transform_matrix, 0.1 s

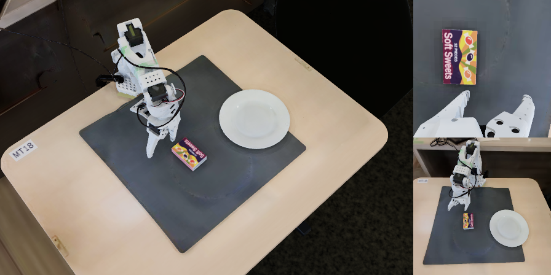R 205 -70 51, 15 -3 -99, 11 -99 5, 62. Camera 649 -325 938, -38 33 -86, 65 76 0
matrix: 0.983 0.106 0.150 0.205 0.112 -0.993 -0.033 -0.070 0.146 0.050 -0.988 0.051; gripper: 0.062

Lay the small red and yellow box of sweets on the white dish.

matrix: 0.981 0.088 0.172 0.220 0.095 -0.995 -0.030 -0.052 0.169 0.046 -0.985 0.054; gripper: 0.061
